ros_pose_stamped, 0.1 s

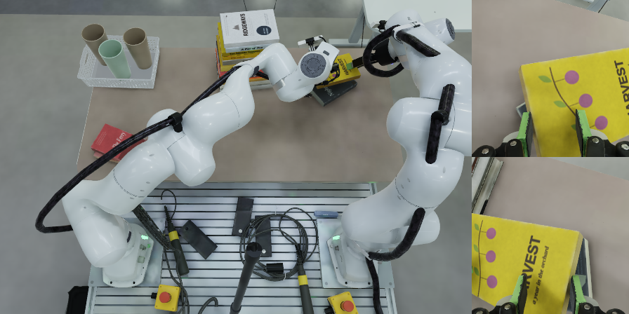R 621 -423 106, 25 58 -78, 47 -77 -43, 46. L 579 -289 108, 52 -27 -81, 9 -93 37, 46. Camera -215 16 1171, 40 0 -92, 0 -100 0
right_pose: {position: {x: 0.6212, y: -0.4225, z: 0.1060}, orientation: {x: -0.922, y: -0.198, z: -0.192, w: 0.272}}
right_gripper: {position: 0.0462}
left_pose: {position: {x: 0.5788, y: -0.2895, z: 0.1084}, orientation: {x: 0.946, y: 0.093, z: 0.260, w: 0.168}}
left_gripper: {position: 0.0456}

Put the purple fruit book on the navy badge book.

right_pose: {position: {x: 0.6169, y: -0.4018, z: 0.1403}, orientation: {x: -0.921, y: -0.198, z: -0.182, w: 0.281}}
left_pose: {position: {x: 0.5783, y: -0.2903, z: 0.1436}, orientation: {x: 0.945, y: 0.089, z: 0.254, w: 0.185}}
left_gripper: {position: 0.0461}
